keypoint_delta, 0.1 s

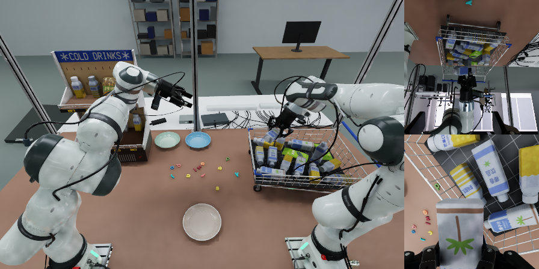R 383 667 849, -40 92 -2, 69 29 -67, 49. L -49 447 835, 88 47 2, -3 0 100, 89. Camera 996, 0 61 79, 100 0 0

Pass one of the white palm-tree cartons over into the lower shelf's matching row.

R445455494479477475412459521 L500500500
